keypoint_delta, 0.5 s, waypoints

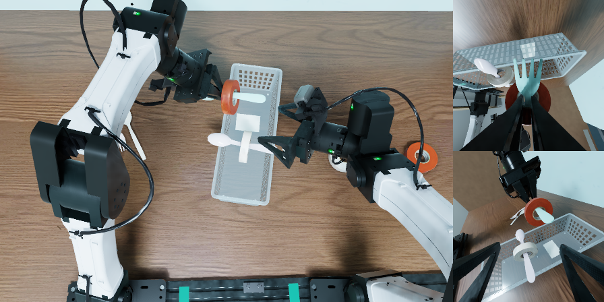R 97 615 277, -84 35 41, 50 24 83, 92. L -14 624 353, 64 77 -4, 22 -13 97, 12. Camera 792, 0 94 34, 100 0 0

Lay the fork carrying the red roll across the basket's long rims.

R588513468579622581682592481 L593498536426525566436530591
